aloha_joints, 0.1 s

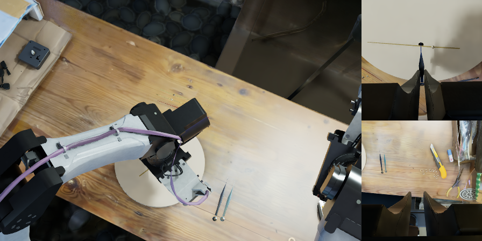R joints -10 86 111 -87 -5 -9, 280 -268 322, 48 1 -88, 1 -100 -1, 17. L joints -36 108 73 -52 0 82, 301 54 49, 5 -3 -100, -88 48 -6, 5. Camera 20 -113 1111, 33 12 -94, 35 -94 0
[-0.629, 1.886, 1.280, -0.906, -0.004, 1.438, 0.06, -0.179, 1.501, 1.931, -1.511, -0.095, -0.160, 0.20]

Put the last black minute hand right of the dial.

[-0.625, 1.880, 1.298, -0.915, 0.001, 1.438, 0.00, -0.179, 1.501, 1.931, -1.511, -0.095, -0.160, 0.18]
